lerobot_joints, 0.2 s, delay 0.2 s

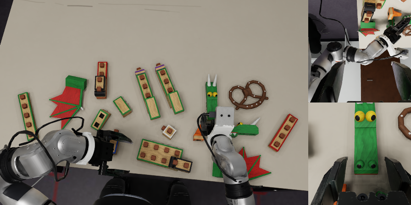R joints -23 -34 4 -10 53 54 -21, 351 -189 36, 77 4 -64, 5 -100 -1, 50. L joints -95 78 -33 -33 91 -74 43, 179 39 239, 1 -69 -72, 100 -1 2, 61. Camera 99 -30 919, 30 3 -95, 9 -100 0
{"right_j1.pos": -23.4, "right_j2.pos": -34.4, "right_j3.pos": 4.4, "right_j4.pos": -10.4, "right_j5.pos": 53.3, "right_j6.pos": 53.5, "right_j7.pos": -20.7, "right_grip.pos": 61, "left_j1.pos": -94.5, "left_j2.pos": 77.6, "left_j3.pos": -33.0, "left_j4.pos": -33.1, "left_j5.pos": 91.4, "left_j6.pos": -74.4, "left_j7.pos": 43.3, "left_grip.pos": 74}

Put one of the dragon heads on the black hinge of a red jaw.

{"right_j1.pos": -24.7, "right_j2.pos": -34.0, "right_j3.pos": 5.9, "right_j4.pos": -6.6, "right_j5.pos": 51.2, "right_j6.pos": 51.1, "right_j7.pos": -18.6, "right_grip.pos": 59, "left_j1.pos": -94.5, "left_j2.pos": 77.6, "left_j3.pos": -33.0, "left_j4.pos": -33.1, "left_j5.pos": 91.4, "left_j6.pos": -74.4, "left_j7.pos": 43.3, "left_grip.pos": 73}
